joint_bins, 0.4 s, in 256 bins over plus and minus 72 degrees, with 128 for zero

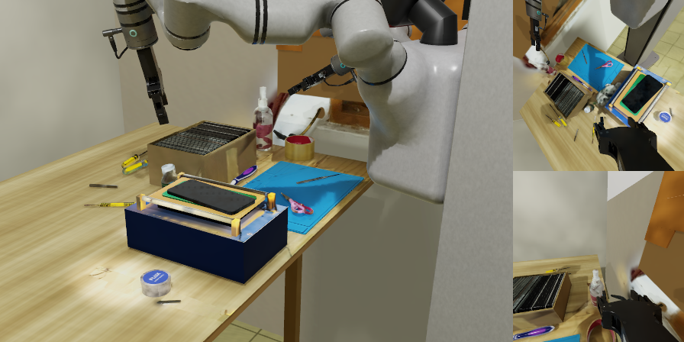R joints 29 120 -70 -108 -162 -77 175, 523 -214 178, 82 15 -56, 18 -98 -1, 64. L joints -47 -52 83 55 91 116 -61, 358 350 263, 10 -30 -95, -80 54 -26, 64. Camera -544 946 555, 68 -63 -37, -68 -73 0

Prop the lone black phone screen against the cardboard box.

128 128 128 128 128 128 128 255 118 130 145 137 129 130 139 255
